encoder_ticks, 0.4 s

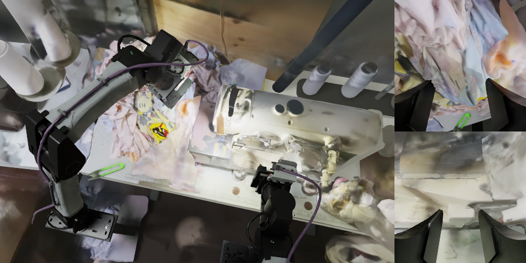R joints 5 32 4 12 5 1, 264 -264 96, 96 0 -28, 0 -100 0, 50. L joints -26 114 109 -59 -3 9, 411 91 169, 41 -15 -90, -54 -84 -11, 70. Camera 7 -95 867, 39 9 -91, 21 -98 0
2108,2416,2090,2186,2105,2065,50,1754,3346,3290,1372,2019,2148,70

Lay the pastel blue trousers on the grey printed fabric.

2107,2415,2090,2180,2104,2065,40,1753,3347,3290,1373,2018,2149,29
